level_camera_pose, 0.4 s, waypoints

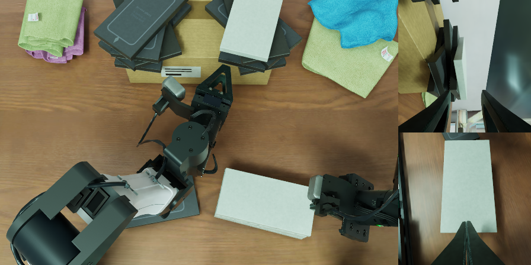R 215 772 138, -60 79 15, 24 0 97, 0. L 42 706 373, 33 0 94, 10 -99 -4, 38. Camera 904, 0 94 35, 100 0 0
R554693284440579515524500597000 L511677343533500594510401496038

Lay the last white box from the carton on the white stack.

R554693285440578516525499597000 L510679349528501596500400501038
